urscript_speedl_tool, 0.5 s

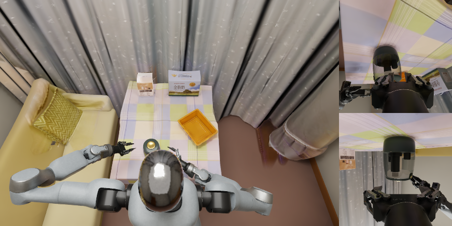R -48 1275 508, -85 -3 52, -53 1 -85, 101. L -245 1259 549, 65 63 42, -42 -17 89, 31. Camera 1425, 0 84 54, 100 1 0

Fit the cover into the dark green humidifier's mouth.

halt
